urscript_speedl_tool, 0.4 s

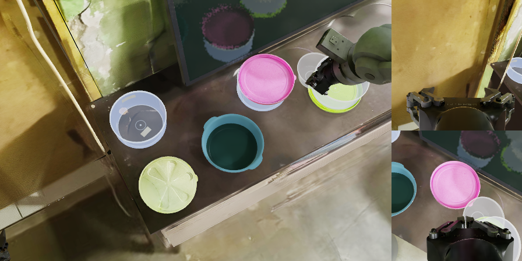R 270 949 517, -20 92 33, 54 -18 82, 4. L -419 865 141, -16 58 80, 98 0 19, 102. Camera 1093, 0 92 38, 100 0 0

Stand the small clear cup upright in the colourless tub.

speedl(in_tool([-0.071, 0.083, 0.001, 0.00, 0.00, 0.00]), a=5) # right
rq_move(255) # right
speedl(in_tool([0.000, 0.000, 0.000, 0.00, 0.00, 0.00]), a=5) # left
rq_move(0) # left
